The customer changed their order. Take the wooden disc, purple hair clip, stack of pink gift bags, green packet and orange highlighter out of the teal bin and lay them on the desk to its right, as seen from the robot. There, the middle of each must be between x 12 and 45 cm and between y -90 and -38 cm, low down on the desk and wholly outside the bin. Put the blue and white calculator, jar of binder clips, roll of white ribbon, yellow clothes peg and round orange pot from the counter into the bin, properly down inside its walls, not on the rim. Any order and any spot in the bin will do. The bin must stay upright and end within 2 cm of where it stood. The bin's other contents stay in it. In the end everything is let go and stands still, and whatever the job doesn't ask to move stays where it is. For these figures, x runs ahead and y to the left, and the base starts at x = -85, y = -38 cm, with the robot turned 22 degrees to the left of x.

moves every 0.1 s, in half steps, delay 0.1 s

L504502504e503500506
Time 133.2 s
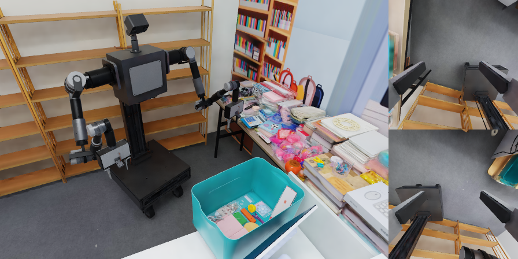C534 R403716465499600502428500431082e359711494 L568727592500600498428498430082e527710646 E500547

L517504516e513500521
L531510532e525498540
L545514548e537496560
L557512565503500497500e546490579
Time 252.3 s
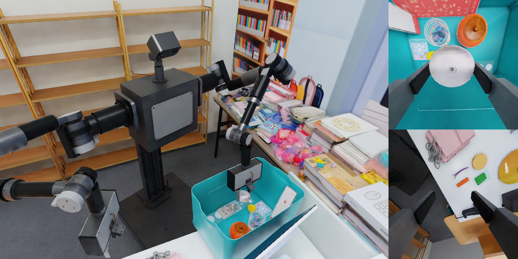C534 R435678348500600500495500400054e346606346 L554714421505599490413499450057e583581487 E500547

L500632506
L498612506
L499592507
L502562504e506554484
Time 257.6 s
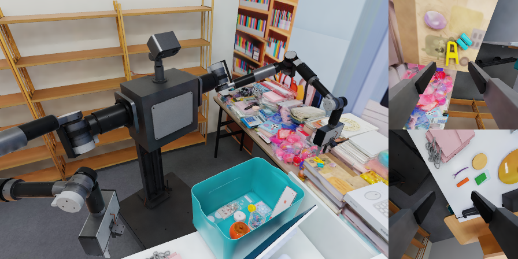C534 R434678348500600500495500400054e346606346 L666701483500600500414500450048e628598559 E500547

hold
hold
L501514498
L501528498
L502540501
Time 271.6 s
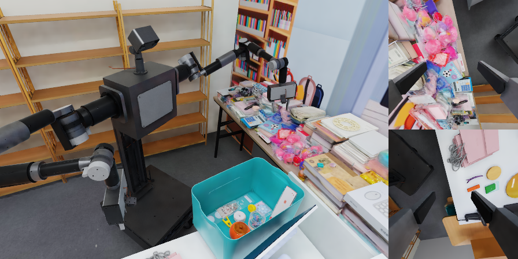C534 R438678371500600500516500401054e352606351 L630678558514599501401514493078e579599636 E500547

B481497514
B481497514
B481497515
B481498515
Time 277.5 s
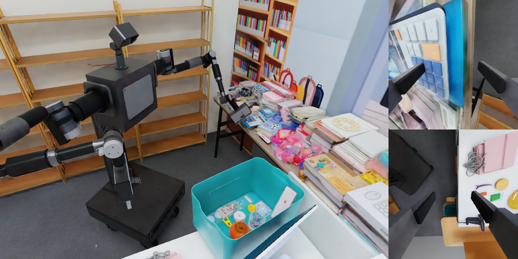C534 R438678390500600500533500406054e357606355 L604747627556582514421558480079e532631680 E500547

L496506500
hold
hold
L498506501
L499512503
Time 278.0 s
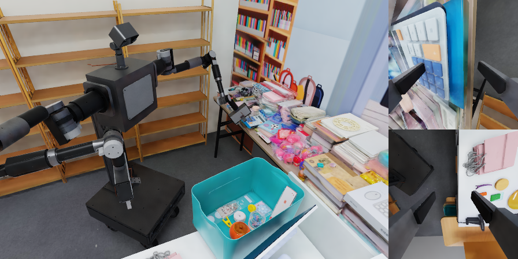C534 R438678390500600500533500406054e357606355 L604747627557581514422559481079e532632680 E500547

L491510500502500495500
L482506496504500489500
L476508497504500487500
L473510496504500487500
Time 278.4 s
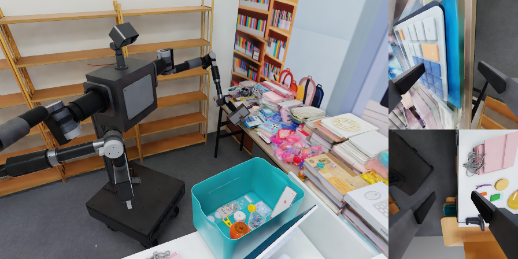C534 R438678390500600500533500406054e357606355 L602748627563576516426565482079e532634680 E500547

L475508495503500487500
L476508492503502487500
L477508494504502487493
L477506494504500487493
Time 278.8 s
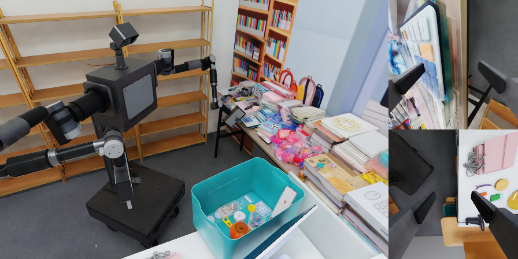C534 R439678390500600500533500406054e357606355 L597749626571568518434573484076e532639678 E500547

L477508494503500487500
L478508496504500489500e497530495
L487506497e496520500
L496504497
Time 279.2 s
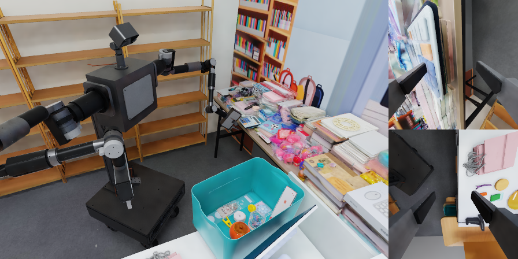C534 R438678390500600500533500406054e357606355 L593750625576561520440579486072e533644676 E500547

hold
hold
hold
L503494501502502490491
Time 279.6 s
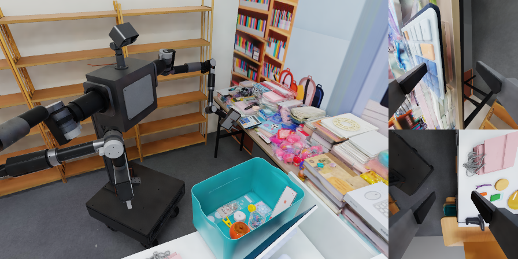C534 R438678390500600500533500406054e357606355 L593750625576561520440579485072e533645675 E500547

L505486502503502480491
L505488502507500470489
L507492501510500461491
L506494499511500452486
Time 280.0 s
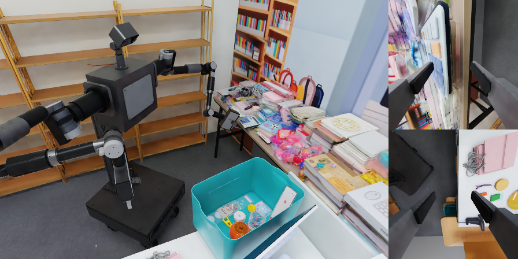C534 R438678390500600500533500406054e357606355 L594747625587545522456589489055e534651671 E500547

L507492501514500444488
L504496500514502448488
L504498500512502453491
L504500496511500468495
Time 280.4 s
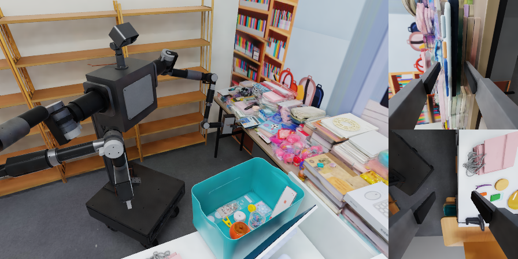C534 R438678390500600500533500406054e357606355 L596745626597505524495600498034e535666657 E500547

L502500495507500479500
L500500500502500490469
L499502498499500498469
L502500499500500500489
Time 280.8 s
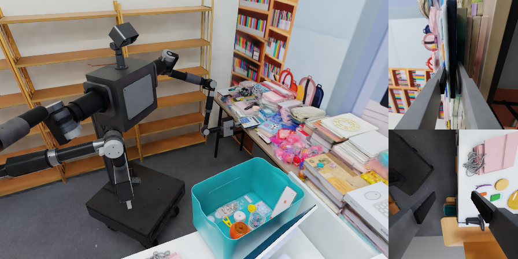C534 R438678390500600500533500406054e357606355 L597744625597491524509600503011e533674650 E500547

L500498500500500500489
L500498500500500500489
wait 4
L501482502
L503464501
L504436503
L504416503
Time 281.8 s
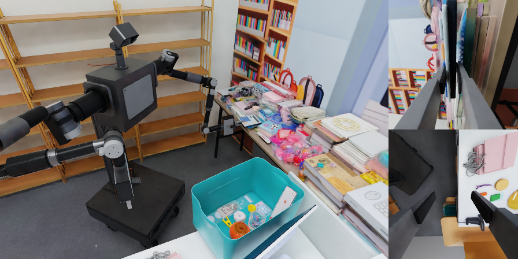C534 R438678390500600500533500406054e357606355 L596739625597492524508600503012e534670653 E500547

L506410499
L507410496
L513410478493500513490
L522410460488498524490e513410534
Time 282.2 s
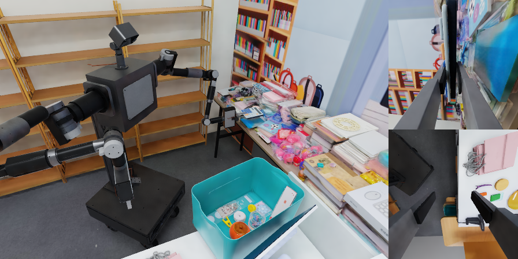C534 R438678390500600500533500406054e357606355 L598721624597494524505600502012e537657661 E500547

L529406434481496534490e514404524
L536406417476496541490
L535404410474496542490
L531404406476498541490
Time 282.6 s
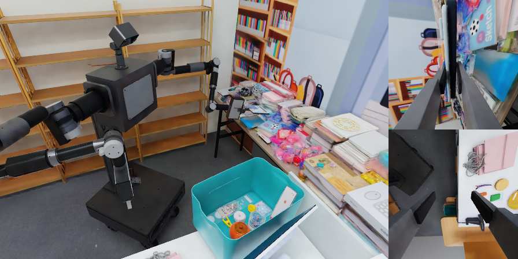C534 R438678390500600500533500406054e357606355 L604704610593526526476596488012e539638665 E500547

L518406399476498541490
L507408394475496544490
L490418386475494539490
L477424384477492534490
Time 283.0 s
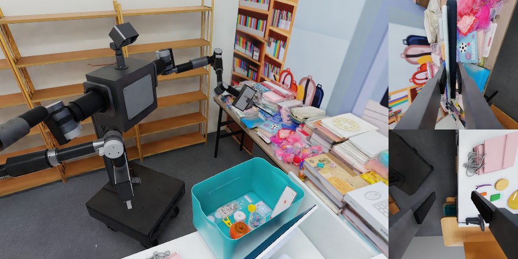C534 R438678390500600500533500406054e357606355 L606686588577560521446579470012e543620658 E500547

L463438382478492531490
L455446384480490526490e513460415
L442456386481490525490
L435462385481490525490
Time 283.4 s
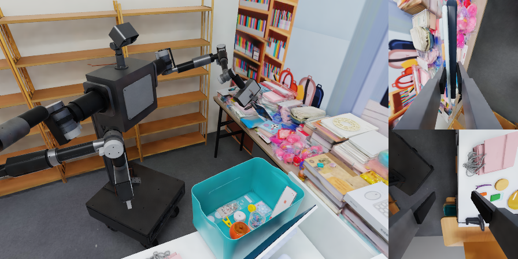C534 R438678390500600500533500406054e357606355 L597675564559580515432558455012e546609641 E500547

L431464387483492524490
L430468388482492522490
L429470390482490522490
L429468390483492524490e486462420
